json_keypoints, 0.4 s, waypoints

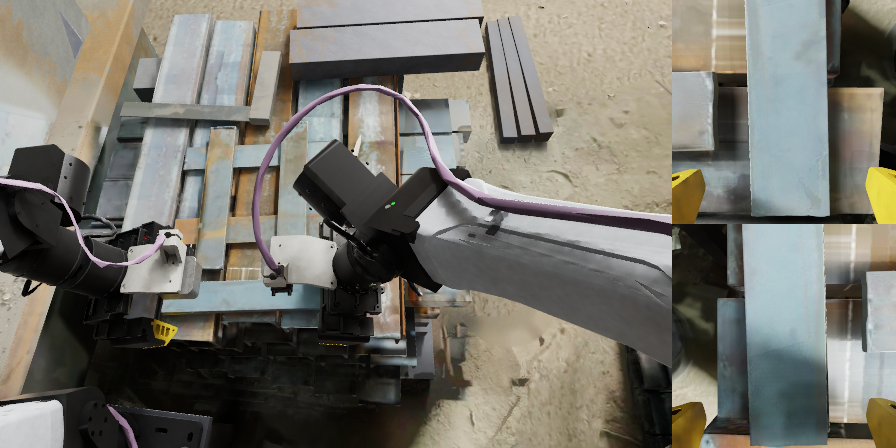R 197 50 23, -6 39 -92, 99 12 -2, 82. L 176 249 21, 4 -41 -91, -99 -12 1, 84. Camera 52 -2 554, 41 9 -91, 11 -99 -5
{"right": {"points": [204.0, 3.0, 133.4, 145.8, 44.4, 24.3, 247.3, 56.4, 22.6]}, "left": {"points": [171.4, 299.0, 130.4, 124.1, 243.4, 21.9, 227.4, 255.4, 20.6]}}

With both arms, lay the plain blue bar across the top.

{"right": {"points": [204.3, 3.1, 132.8, 166.3, 47.0, 23.4, 227.0, 54.2, 22.3]}, "left": {"points": [170.5, 298.6, 130.8, 145.1, 245.7, 21.7, 206.3, 253.5, 21.1]}}
